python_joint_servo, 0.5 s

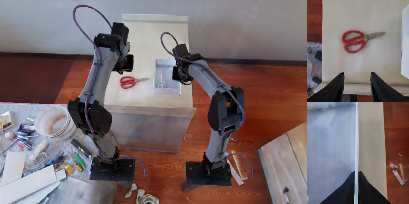R joints 21 108 96 -54 12 23, 431 -97 375, 45 -4 -89, -8 -100 1, 3. L joints -8 98 112 -80 -4 -8, 380 185 491, 42 1 -91, 0 -100 -1, 36. Camera -163 28 1071, 53 2 -85, 4 -100 0
right.servo_j([0.373, 1.878, 1.677, -0.948, 0.207, 0.406])
right.gripper.move(0.003)
left.servo_j([-0.148, 1.718, 1.961, -1.389, -0.073, -0.136])
left.gripper.move(0.036)

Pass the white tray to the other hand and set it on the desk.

right.servo_j([0.373, 1.886, 1.528, -0.766, 0.195, 0.376])
right.gripper.move(0.000)
left.servo_j([-0.149, 1.712, 1.961, -1.389, -0.061, -0.131])
